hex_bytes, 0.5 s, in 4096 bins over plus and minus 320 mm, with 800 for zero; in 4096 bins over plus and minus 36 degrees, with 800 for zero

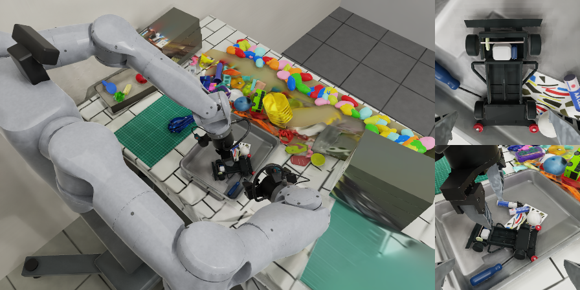R 117 862 488, -29 60 74, 93 1 37, 78. L 45 955 616, 24 97 0, -15 4 99, 68. Camera 1050, 0 82 57, 100 0 0

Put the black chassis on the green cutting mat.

8008008008008008000007EA80A9237BB8017DD217
